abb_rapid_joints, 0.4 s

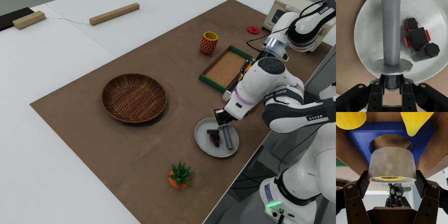R joints 9 15 40 -128 62 156 79, 372 127 75, -6 66 -75, -100 -7 1, 73. L joints 17 -32 -25 -169 -29 143 -120, 343 377 58, 13 -7 -99, 64 77 3, 24. Camera 237 973 761, 33 -52 -79, -74 -66 13
T_ROB_R: MoveAbsJ [8.8,15.4,39.9,-127.7,61.7,156.2,78.8], vmax, fine, tool0;
T_ROB_R: g_MoveTo 73.3;
T_ROB_L: MoveAbsJ [17.2,-31.7,-25.0,-168.8,-28.6,142.5,-120.3], vmax, fine, tool0;
T_ROB_L: g_MoveTo 24.3;

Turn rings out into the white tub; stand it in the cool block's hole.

T_ROB_R: MoveAbsJ [9.9,17.8,39.6,-127.2,60.6,158.4,79.0], vmax, fine, tool0;
T_ROB_R: g_MoveTo 33.7;
T_ROB_L: MoveAbsJ [16.1,-25.5,-24.9,-168.9,-31.1,148.1,-118.7], vmax, fine, tool0;
T_ROB_L: g_MoveTo 0.1;
